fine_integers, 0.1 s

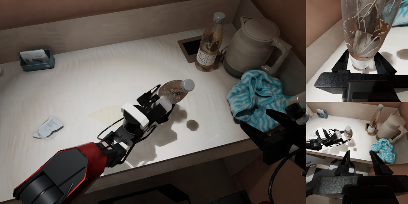R 176 -287 271, 84 19 -50, 23 -97 2, 55. L 389 -160 77, 67 -73 -13, -68 -55 -48, 63. Camera 29 -45 654, 51 -10 -85, -20 -98 0
17632,-28712,27061,-26208,-3241,-15146,5477,38922,-16010,7730,17448,-13721,19220,6266

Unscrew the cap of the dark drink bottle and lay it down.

25696,-23324,27658,-27883,-5070,-10712,5496,38538,-15785,9461,16894,-13806,20057,2251
